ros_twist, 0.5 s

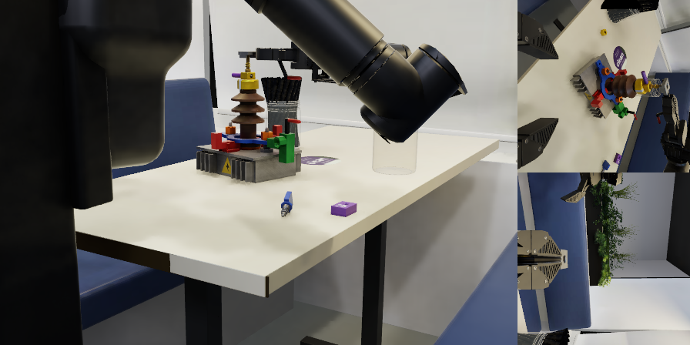R 474 25 275, 27 96 1, 96 -27 -1, 8. L 313 301 202, 47 -64 -61, -80 -59 0, 84. Camera -680 -699 297, 83 53 -21, 54 -84 0

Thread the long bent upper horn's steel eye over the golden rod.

right_twist: {linear: {x: 0.000, y: 0.000, z: -0.016}, angular: {x: 0.00, y: 0.00, z: 0.00}}
right_gripper: {position: 0.000}
left_twist: {linear: {x: 0.000, y: 0.000, z: 0.000}, angular: {x: 0.00, y: 0.00, z: 0.00}}
left_gripper: {position: 0.085}
